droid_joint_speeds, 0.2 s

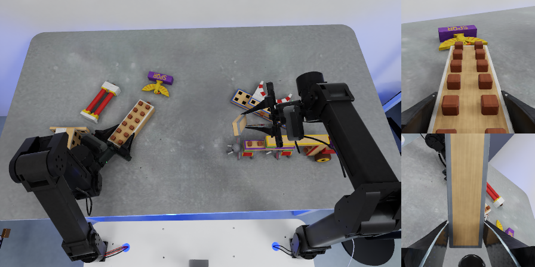R joints 3 94 82 -68 -69 -118, 314 -131 239, 1 94 -35, 81 20 55, 31. L joints 12 122 22 88 41 9, 382 257 28, 84 -52 -18, -52 -85 0, 63. Camera 5 -8 847, 41 0 -91, -1 -100 0

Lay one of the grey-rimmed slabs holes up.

[0.00, 0.00, 0.00, 0.00, 0.00, 0.00, 1.00, 0.00, -0.01, -0.01, 0.01, 0.01, -0.02, 0.13]
